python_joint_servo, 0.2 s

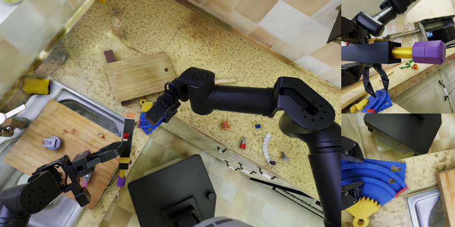R joints -87 -20 112 -75 -27 18 56, 473 -27 18, -12 23 -97, 89 46 0, 38. L joints -46 64 -66 -83 -78 -43 56, 398 141 168, 7 -100 -5, 33 7 -94, 32. Camera 363 79 799, 13 -20 -97, -36 -92 14
right.servo_j([-1.521, -0.356, 1.956, -1.316, -0.472, 0.312, 0.977])
right.gripper.move(0.038)
left.servo_j([-0.800, 1.110, -1.146, -1.455, -1.356, -0.755, 0.982])
left.gripper.move(0.032)

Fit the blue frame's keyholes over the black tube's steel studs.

right.servo_j([-1.522, -0.359, 1.955, -1.318, -0.470, 0.311, 0.979])
right.gripper.move(0.000)
left.gripper.move(0.000)
